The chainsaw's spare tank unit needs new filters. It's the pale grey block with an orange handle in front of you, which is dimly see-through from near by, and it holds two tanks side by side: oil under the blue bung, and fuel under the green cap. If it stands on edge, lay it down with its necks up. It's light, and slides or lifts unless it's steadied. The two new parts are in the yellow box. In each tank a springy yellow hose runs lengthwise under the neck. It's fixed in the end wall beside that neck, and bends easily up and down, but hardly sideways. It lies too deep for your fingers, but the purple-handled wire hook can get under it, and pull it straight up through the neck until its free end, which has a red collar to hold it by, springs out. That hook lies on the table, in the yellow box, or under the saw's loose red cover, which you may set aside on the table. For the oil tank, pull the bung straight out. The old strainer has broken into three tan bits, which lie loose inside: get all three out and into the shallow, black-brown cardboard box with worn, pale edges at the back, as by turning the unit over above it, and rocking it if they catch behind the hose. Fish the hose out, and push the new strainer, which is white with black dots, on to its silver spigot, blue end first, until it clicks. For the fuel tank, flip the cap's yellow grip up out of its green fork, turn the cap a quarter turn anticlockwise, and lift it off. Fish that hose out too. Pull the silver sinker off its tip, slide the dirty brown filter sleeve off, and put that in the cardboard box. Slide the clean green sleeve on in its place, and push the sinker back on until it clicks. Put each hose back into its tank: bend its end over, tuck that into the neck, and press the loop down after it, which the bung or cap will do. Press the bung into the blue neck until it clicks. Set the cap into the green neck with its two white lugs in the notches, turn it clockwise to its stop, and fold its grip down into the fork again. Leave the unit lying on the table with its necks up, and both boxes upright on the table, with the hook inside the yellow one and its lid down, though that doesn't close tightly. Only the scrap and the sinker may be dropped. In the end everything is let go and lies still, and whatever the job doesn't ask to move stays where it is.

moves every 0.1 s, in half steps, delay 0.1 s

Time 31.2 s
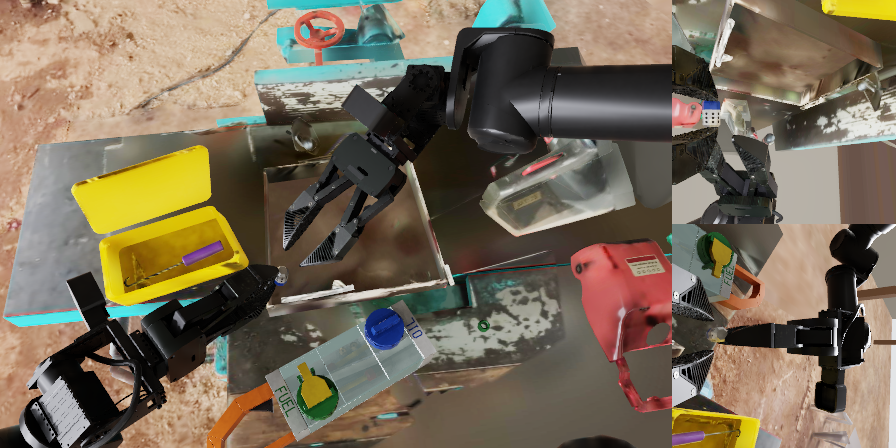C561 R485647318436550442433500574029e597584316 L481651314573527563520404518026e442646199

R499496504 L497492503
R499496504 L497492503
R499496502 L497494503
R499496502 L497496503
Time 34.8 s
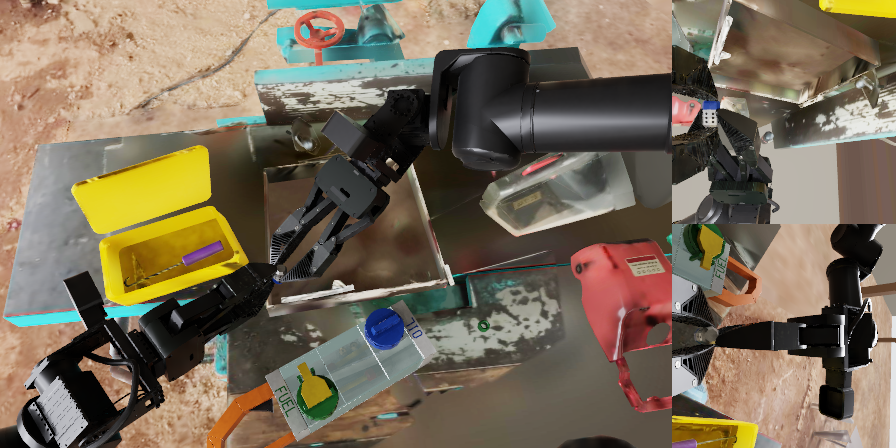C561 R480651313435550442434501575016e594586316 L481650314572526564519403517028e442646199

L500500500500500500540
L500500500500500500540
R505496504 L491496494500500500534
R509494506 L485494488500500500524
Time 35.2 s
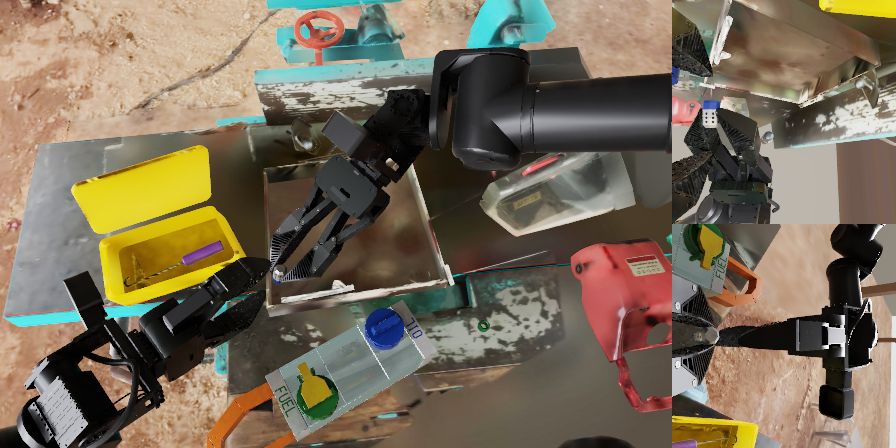C561 R480651313435550442434501575016e595586316 L481650314573526564519403517075e441646199

R539490511 L479494472507506509513
R567486511503502499490 L478492459515512517505
R598490509503506497490 L483494461523518524500
R614492500503506497490 L494496465529522531500
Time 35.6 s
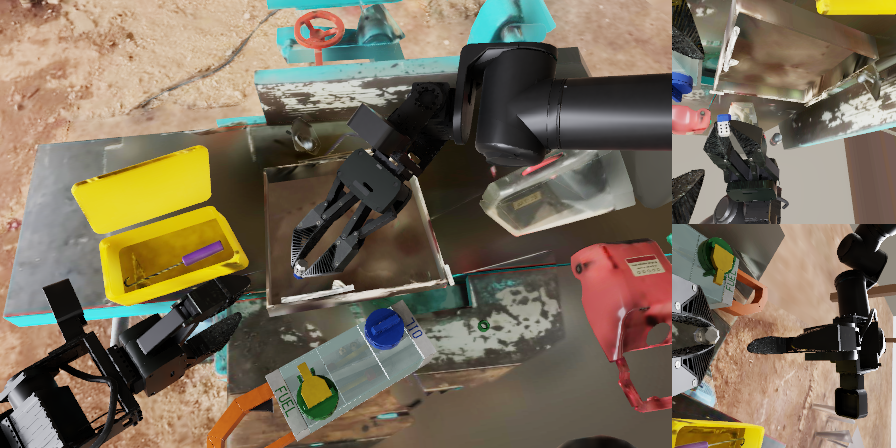C561 R489650314435551443434500575016e602584314 L477649307574527561528404508094e438644197

R626496498501506496490 L499494470531524531500e473482509
R626494498501508496490 L501488470531526530500e476484506
R623496499504508495490 L499494465530526533500
R622500497504508495490 L502492467532524532500
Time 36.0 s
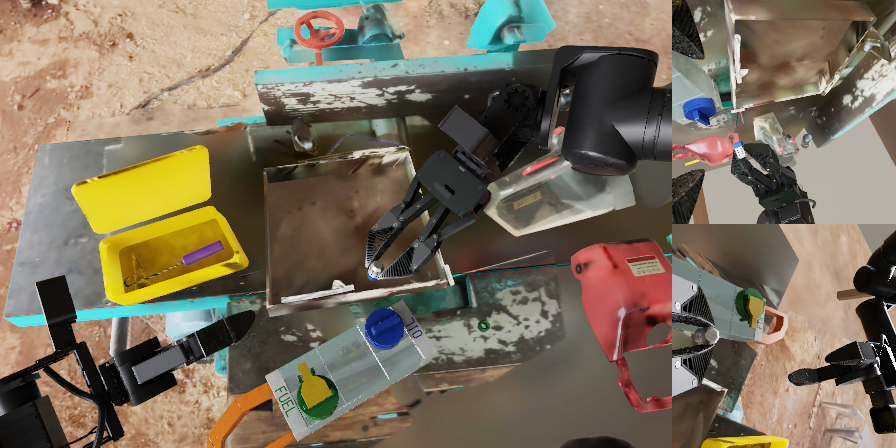C561 R514649313435554446437501578016e622582303 L477649300578532553548414482094e433641198

R606526477505514493490 L502490467532524532500e463476464
R591554461508518490490 L505496461530526533500e439456443
R569576441507520488490 L509506456529528535500
R552586434508522486490 L511508455529528535500
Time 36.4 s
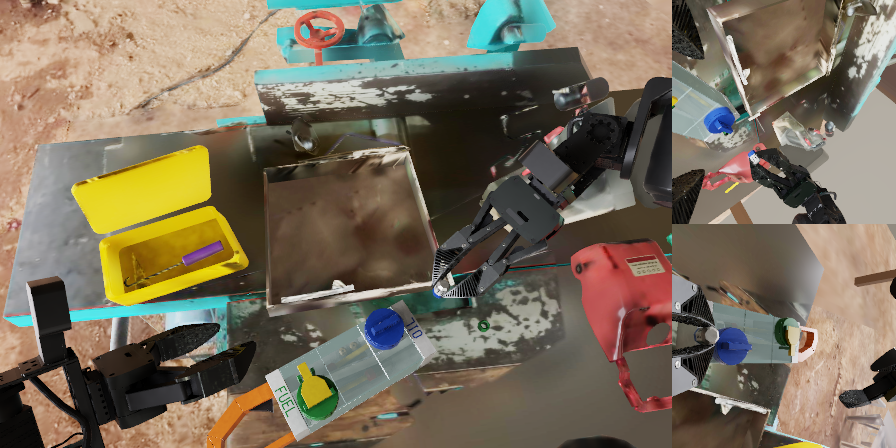C561 R532655309434559454443500582016e636582290 L476647295579537549559431458094e427637193

R547592426506520485490 L511514455527528534500
R545590425506520485490 L509520456528528533500e463450447
R534584442503514488490 L509536456528528533500e472454441
R521574459500508494490 L510552454526526532500
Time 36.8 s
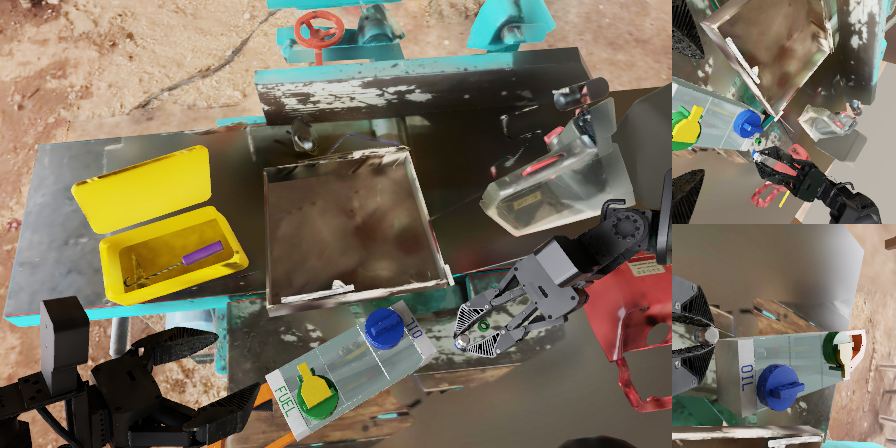C561 R542675296435569470458499591016e644582277 L477649287577548543562463431094e418626181

R512556481 L512572453526526532500
R506542490 L512586453526528532500
R503526499 L513578456519524523500
R503518497 L512562464513518516500
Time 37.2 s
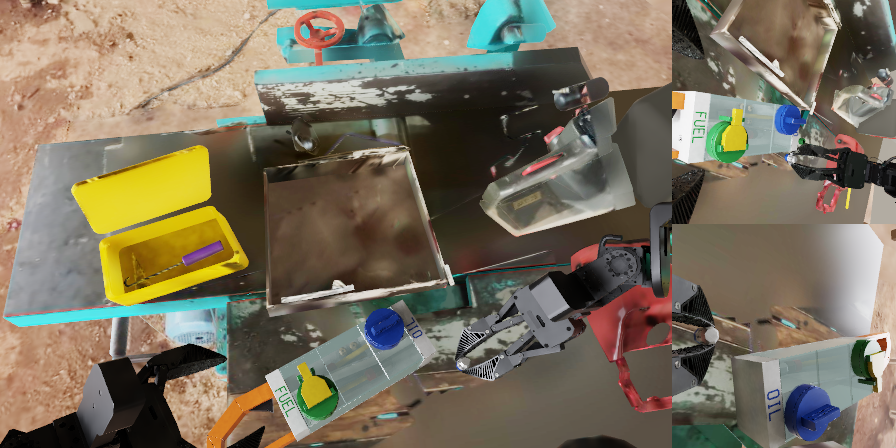C561 R544685293435571472460500592016e644583278 L477660281572556541555492417094e416620171

R503510499 L506538479505508509500
R500504500 L506516490
R500502500 L501504498
hold
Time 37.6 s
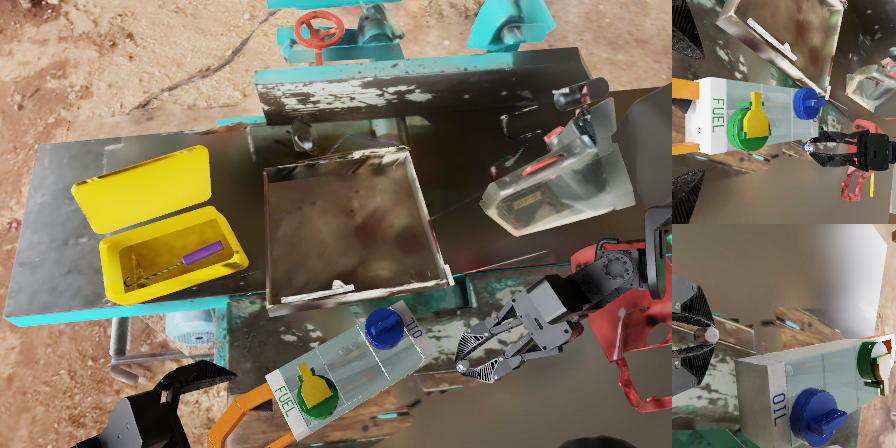C561 R544687292435571471460500592016e643584279 L478668277571559539548500413094e416619168

hold
L517514507501500498500
L533526513501500496500
R502502501 L551538522503500493500
L560546528504500491500
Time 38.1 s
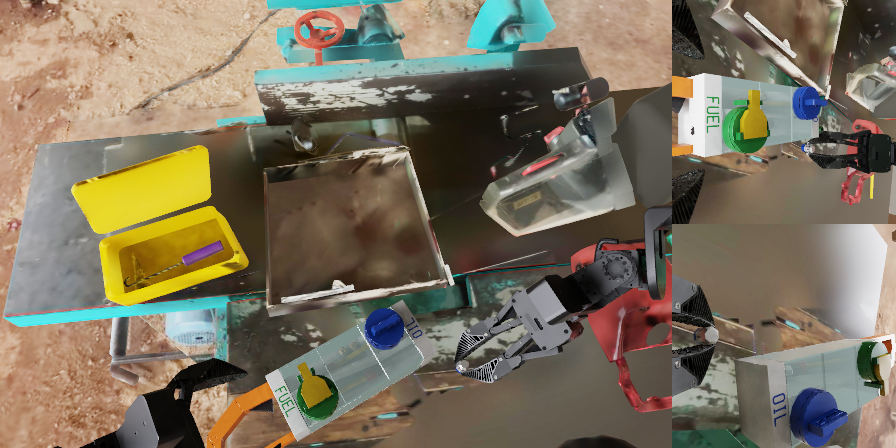C561 R544687292435571471460500592016e643584280 L482672279571557540549501413094e418623170

R500502500 L555540524504500491500
R500502500 L544532520503500493500
R500502500 L537528521
R500504500 L538526519502500494500
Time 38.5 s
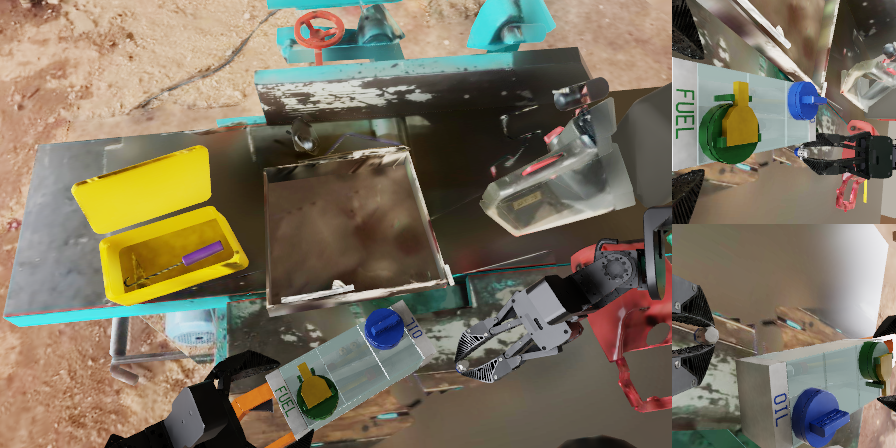C561 R544687292435571472460500592016e642584280 L492680284574553542549500413094e424632174

L530520516
L523518511
L514508508
L506502502
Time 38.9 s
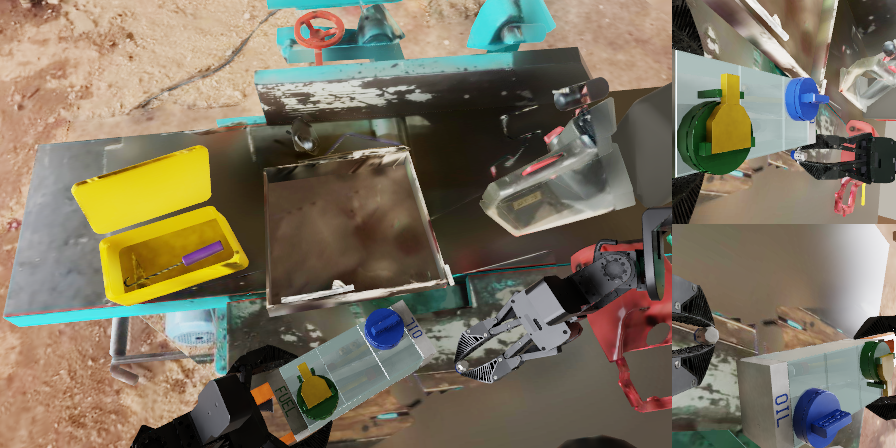C561 R544688292435571472460500592016e642584280 L497683286575551542549500413094e428636176

hold
hold
R500502500 L499500502501500498460
L499500502501500498460
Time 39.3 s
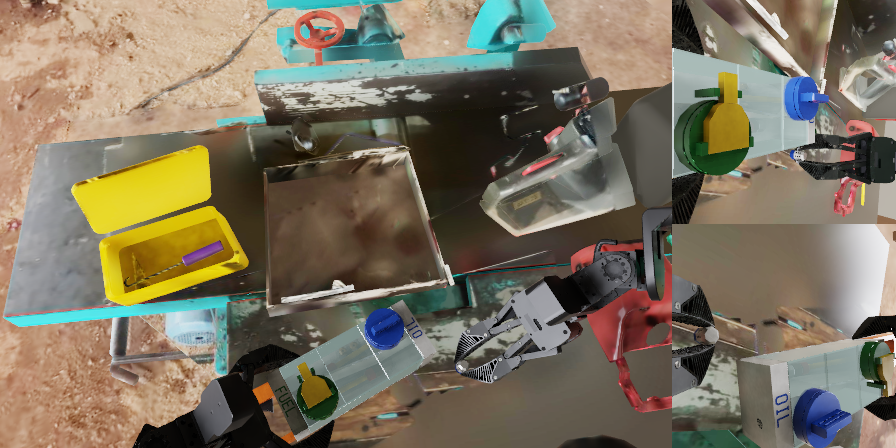C561 R544688292435571472460500592016e642584280 L498683287575550542549500413093e428636177

R500504500 L500500500500500500460
L503500499500500500460
L503500499500500500460
L500500500500500500460
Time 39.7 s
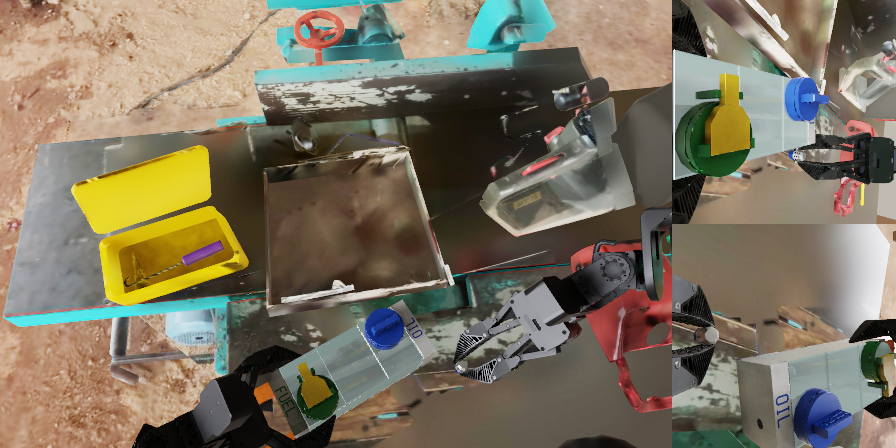C561 R544688292435571472460500592016e642584281 L497684287575550542549500413086e428636177

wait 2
R503502499500500500518
R503502499500500500518
R502500501500500500516
R499498502500500500507
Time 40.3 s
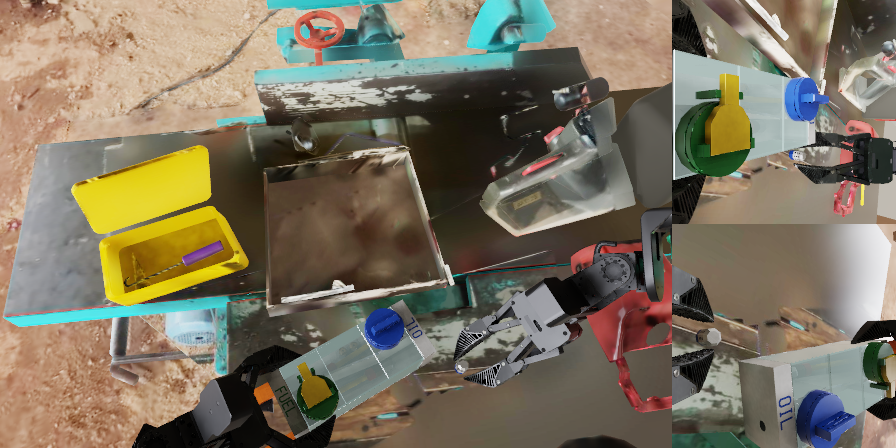C561 R544689292435571471460500592029e642584281 L497684287575550542549500413086e428636177

hold
hold
R497496501
R497496501
R497496501
R496496500
R496496500
R497496501
R497496501
R497496501
R497496501
R497496501
R497496501
R497498501
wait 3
R499480502
R499460502
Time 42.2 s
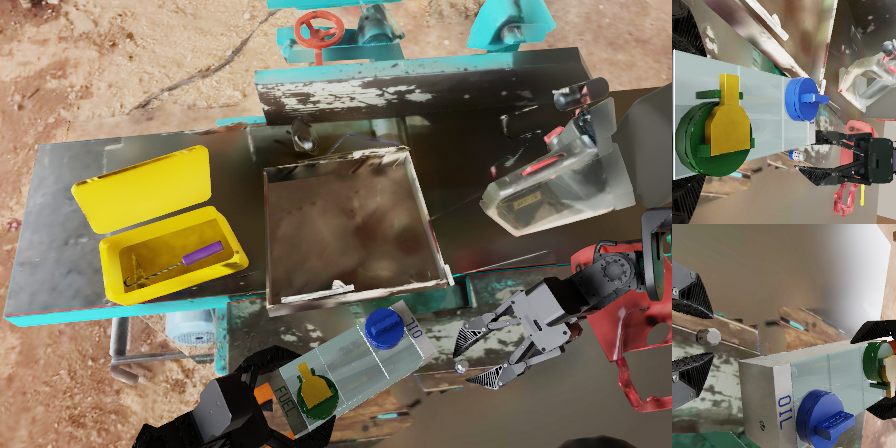C561 R544688292436571471460501591033e642584280 L497684287575550542549500413086e428636177

R486426509503500497500
R473404513505498493500
R450386523511496489500
R441384530513494484500
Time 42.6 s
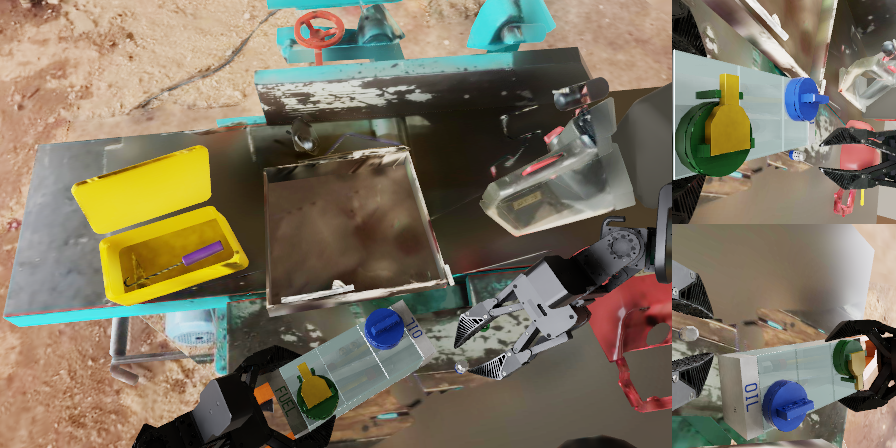C561 R541674293440575471459502591033e644582277 L497684287575550542549500413086e428636177

R417400536517488479500
R401422545521484474500
R404458537520482476500
R416486533517486479500
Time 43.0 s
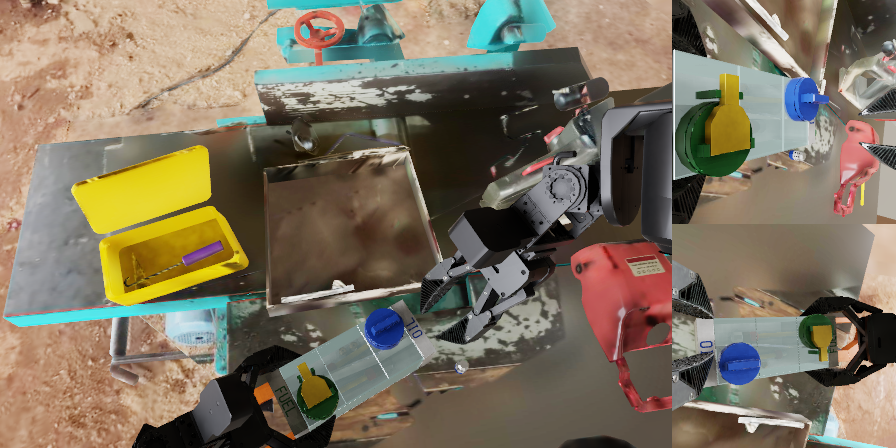C561 R527658301456587476455502589033e633578293 L497684287575550542549500413086e428636177

R455500515507492488500
R481496503503496497500
hold
hold
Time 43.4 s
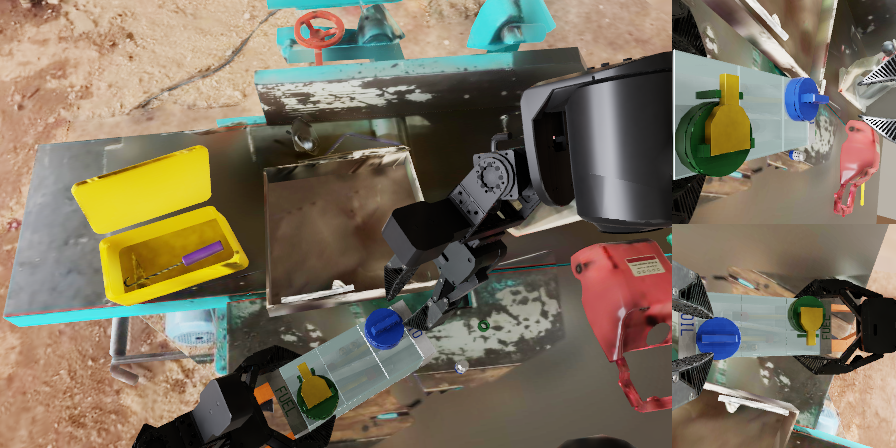C561 R519657303463591479451501587033e620575305 L497684287575550542549500413086e428636177

hold
hold
R496512500
R492524499
R490538494
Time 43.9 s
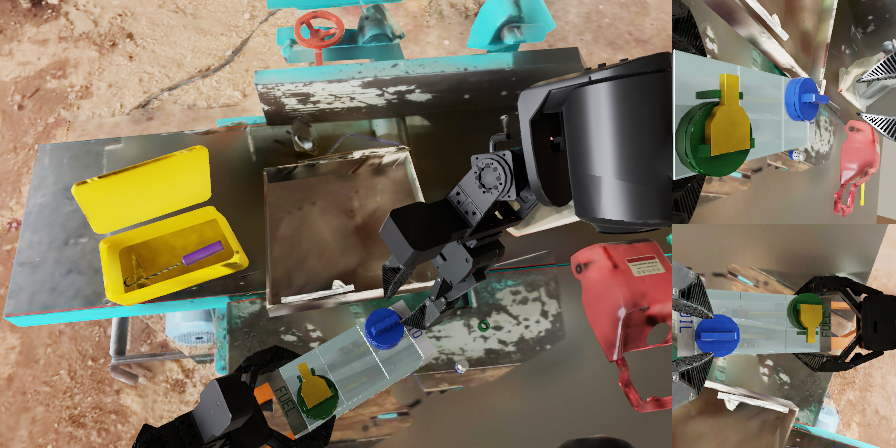C561 R518657304463591480451500587033e619575306 L497684287575550542549500413086e428636177

R488546491
R489542489
R491536490
R495526491
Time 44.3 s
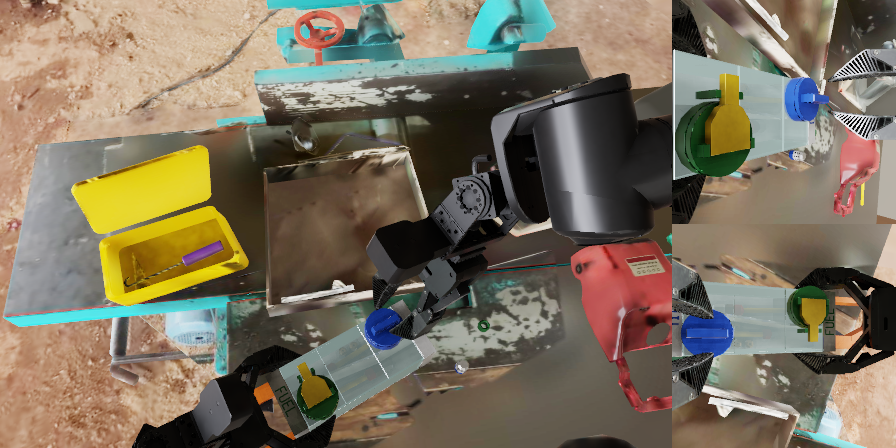C561 R515665303463591480451500587033e616577308 L497684287575550542549500413086e428636177

R497520492
R499512497
R501506498
R503504499
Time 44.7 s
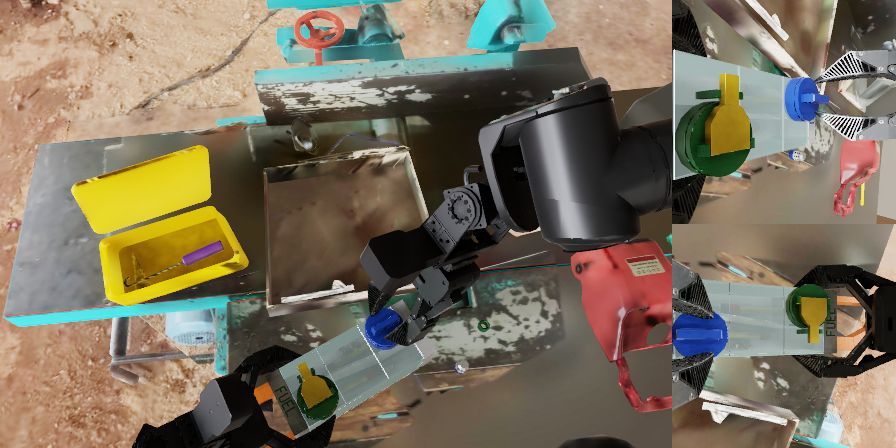C561 R514667302463591479451500587033e614578309 L497684287575550542549500413086e428636177

R503504499
R503504499
R503504499
R503504499
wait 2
R500500500500500500466
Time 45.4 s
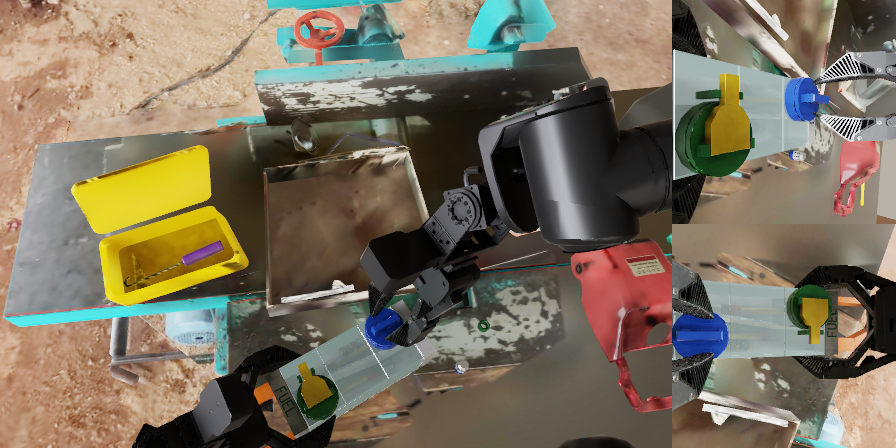C561 R514668302463591479451500587033e614578309 L497684287575550542549500413086e428636177

R500500500500500500466
R500500500500500500476
R500500500500500500490
R500500500500500500490
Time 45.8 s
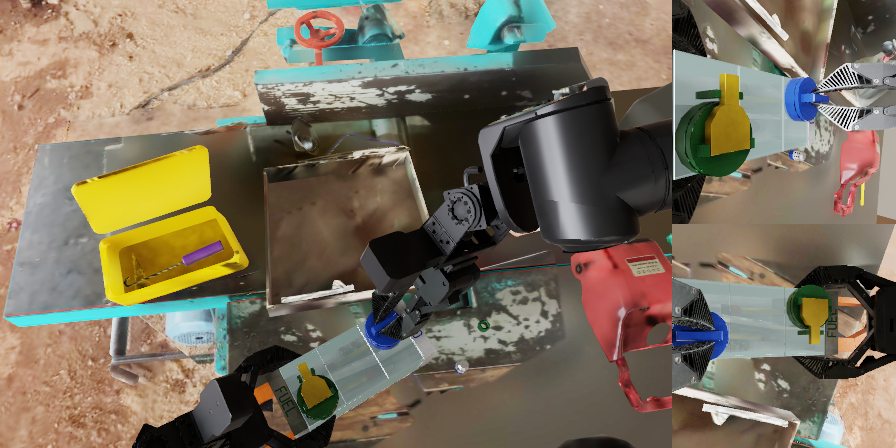C561 R514668302463591479451500587011e614578309 L497684287575550542549500413086e428636177

R500500500500500500490
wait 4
R500496500
R500490500
R500476500
R499464502
R497456503
R497456503
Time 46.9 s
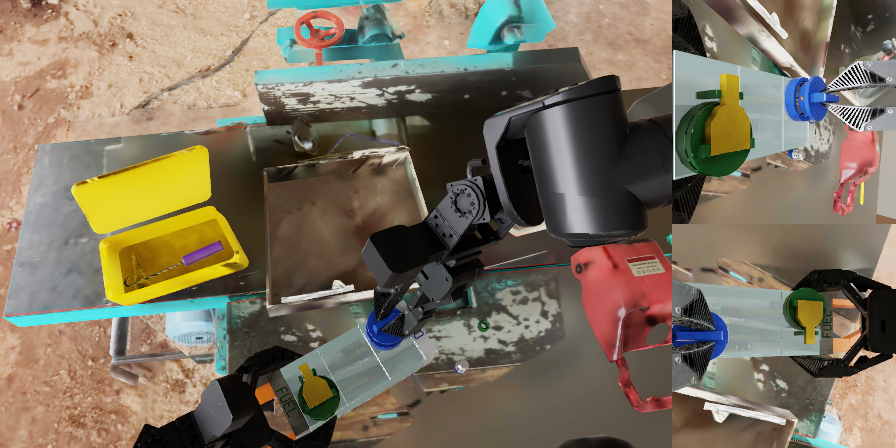C561 R515664301464591479451501587011e614577309 L498684286576550542549500413086e428636177

R495472502
R497488503
hold
hold
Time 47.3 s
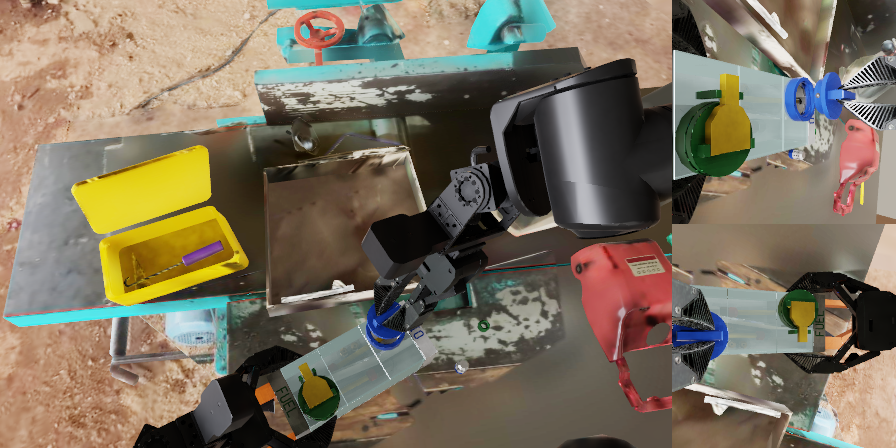C561 R514659302464591479451500587011e616575308 L498684286576550542549500413086e428636177

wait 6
R516496481
R533496461
R552500439
R565506423
R567534419
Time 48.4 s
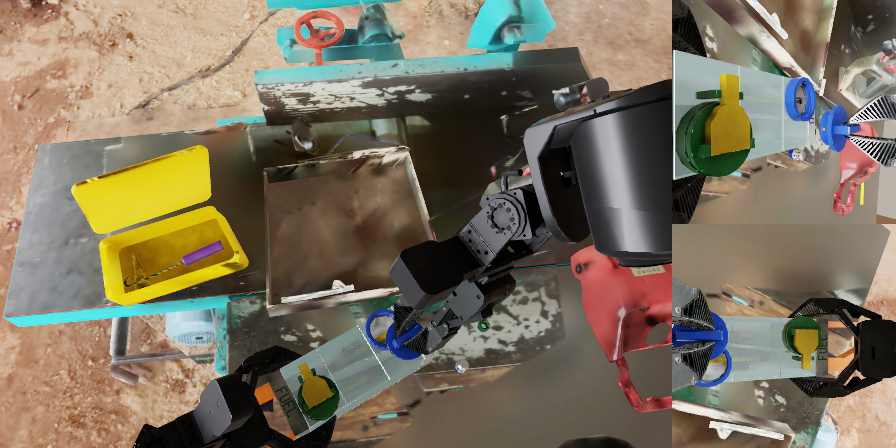C561 R522659292463591479451500587011e622576303 L498684286576550542549500413086e428636177

R561558427
R561576427 L500488500
R559580427 L502478501
R541576445 L504434500
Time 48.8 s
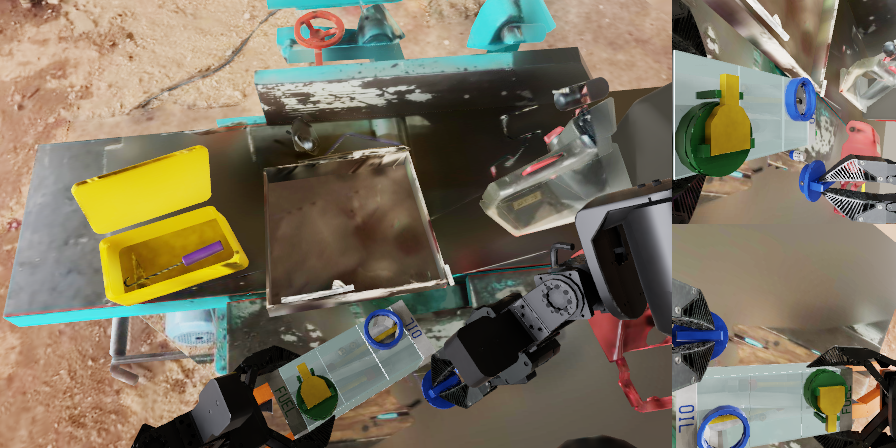C561 R533670280463591481450498587011e632580294 L497683287575551542549500413086e428636177

R525568465 L511394500
R512552485 L518370531508500497490
R506540490 L521376556507496498490
R502526494 L529404591507490498490
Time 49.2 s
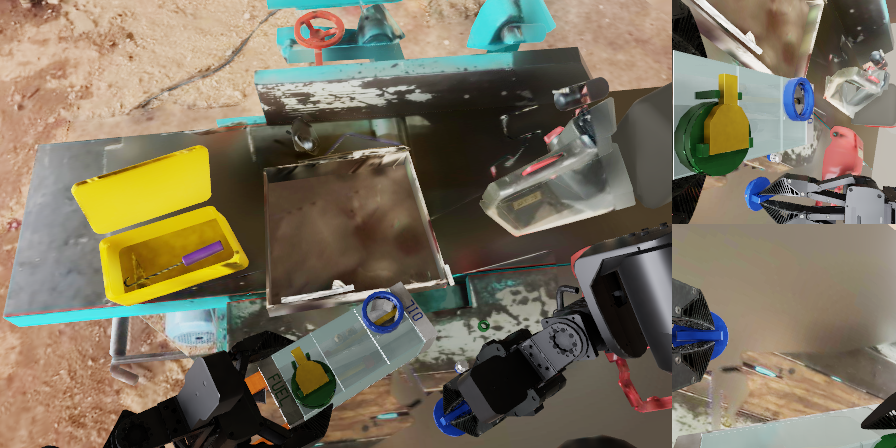C561 R537681275463591480451500587011e634584292 L496668290573552543552498415086e426634181

R501518496 L536430615508486497490
R501510498 L518454617515486512490
R501504498 L495462610522488530490
L469474583530494544490
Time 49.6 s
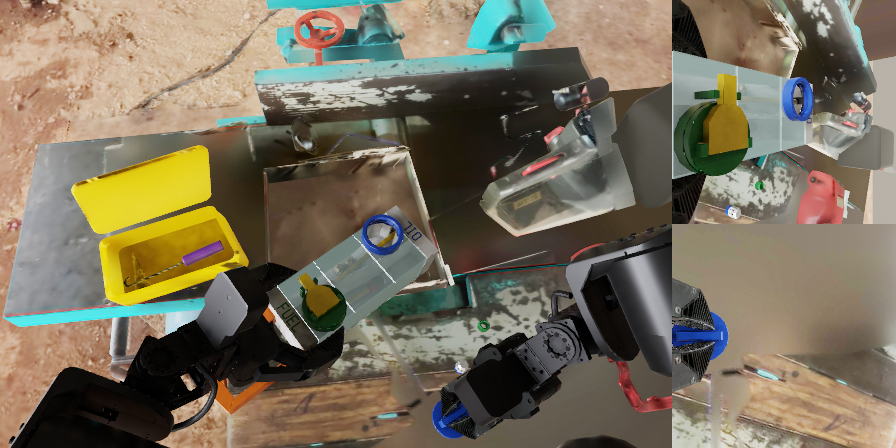C561 R537684274463591479451500587011e633585293 L497658312563555555562507422086e429637199

L459484555535500553490
L453494537534502556490
L458492535534502556490
L464486535534506556490
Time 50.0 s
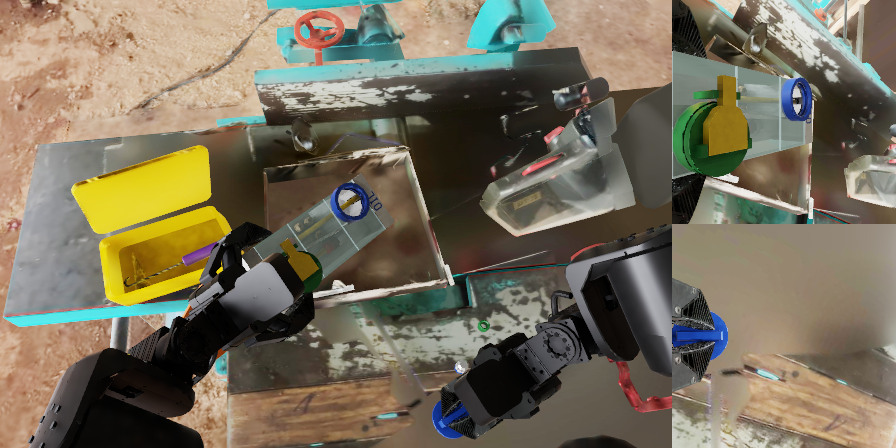C561 R537684274463591479451500587011e633585293 L484657324537560571555548431086e423630207

L470484533531512557490
L479474531529520557490
L482468529529522557490
L486464529527526558490
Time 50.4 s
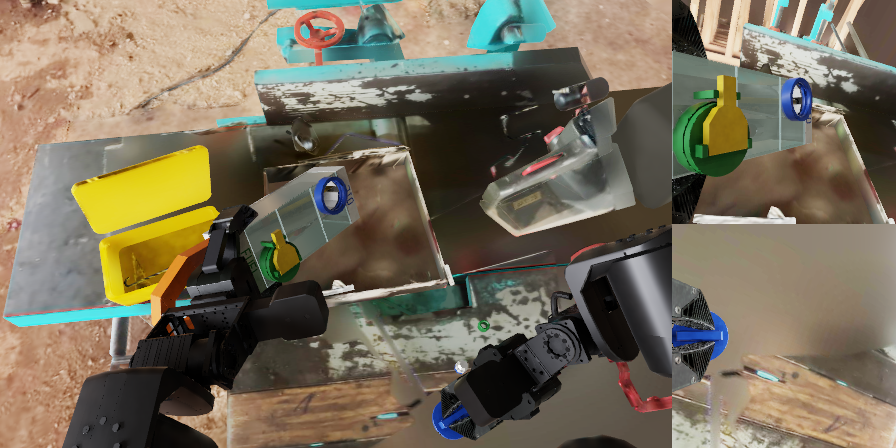C561 R537684274463591479451500587011e633585293 L476655331518555581523578442086e418621210

L489464528525526557490
L491464529527528556490
L493466528527528556490
L500474522528530554490
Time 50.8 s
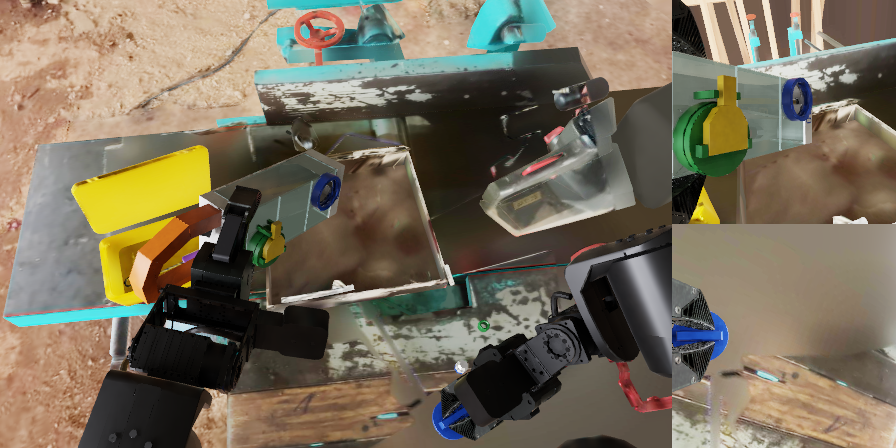C561 R537684274463591479451500587011e633585293 L473650336514547587484588455086e413613213

L507474520529532550490
L512480518531534547490e493484497
L515482517534534546490e494488498
L516488513534534546490
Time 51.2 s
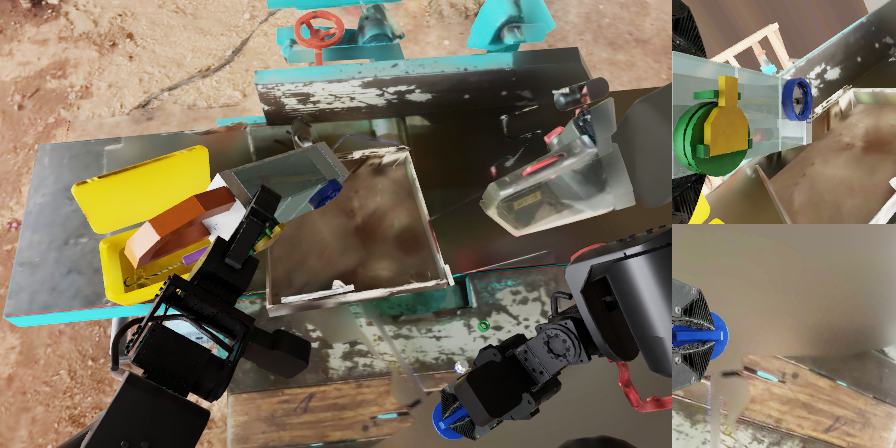C561 R537684274463591479451500587011e633585293 L474645341520532593440579486086e411607213

L519490512532536545490
L523488507534536544490
L526488504535534542490
L535496499533536541490
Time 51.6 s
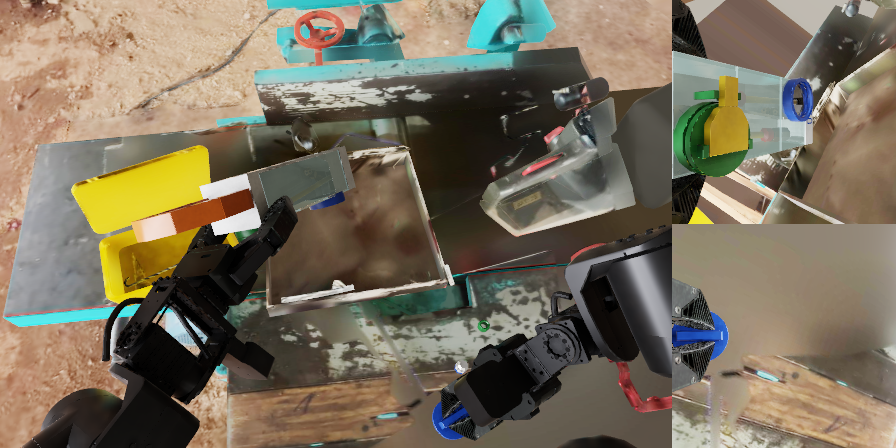C561 R537684274463591479451500587011e633585293 L478644342536519591419554521086e410604214

L538496496536538540490
L539494494537538538490
L539494494537536538490
L532492495531528531490
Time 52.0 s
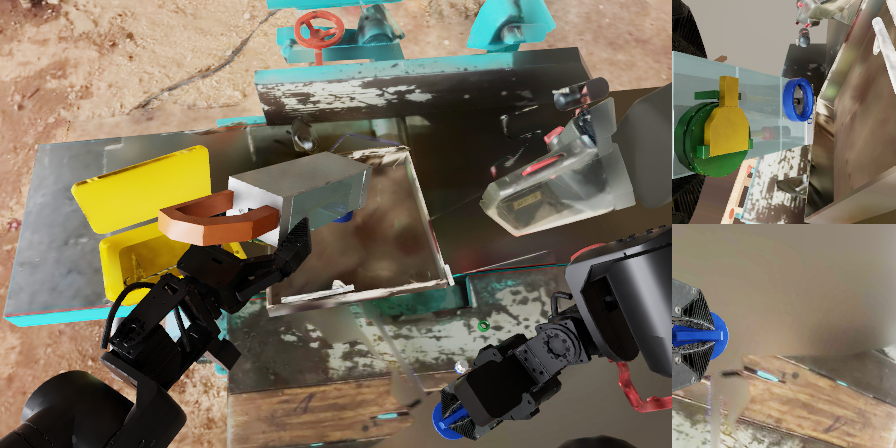C561 R537684274463591479451500587011e633585293 L485645340557511582418519554086e411603218

L524490499523522522490
L514488501513512510490
L507486505506502500490e504508501
L507486503
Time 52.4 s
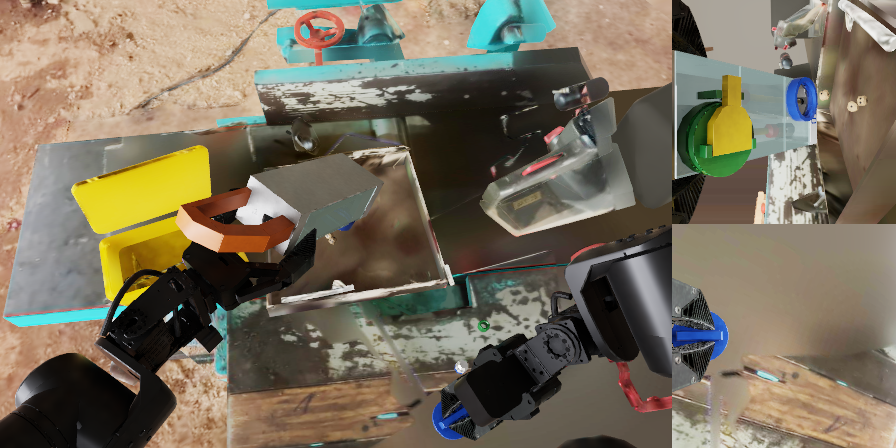C561 R537684274463591479451500587011e633585293 L489646339566510575425500566086e413603221

L506486500
L506486500
L507486503
L508486501
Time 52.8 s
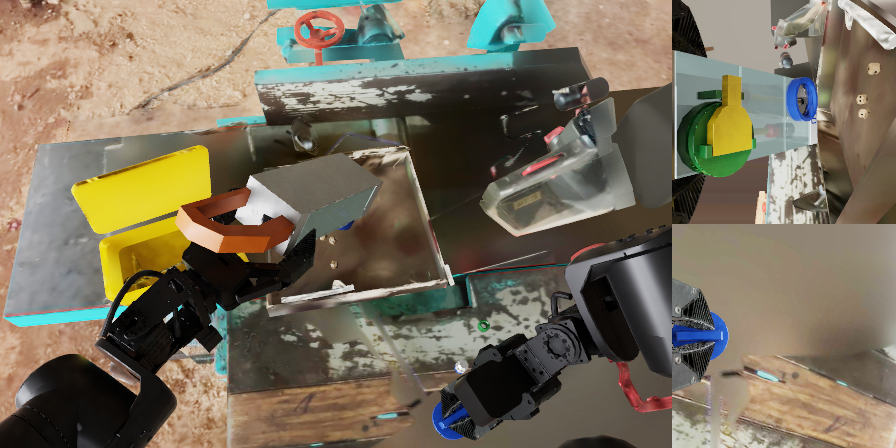C561 R537684274463591479451500587011e633585293 L488646340565510575425500566086e413604221

L508486501
R502500501502500501521 L508486501
R502500501502500501521 L508486501
R501500498500500500518 L508486501
R500500496498500499508 L506488502
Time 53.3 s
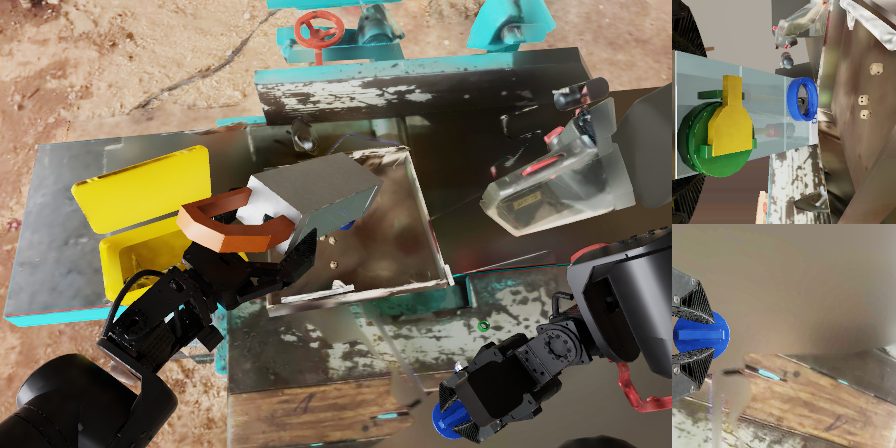C561 R538684274463591480451499587024e633585293 L489646340565510575425500566086e413604221

R500498496 L504492501
R500498500 L502494501
L502496501
L502496501
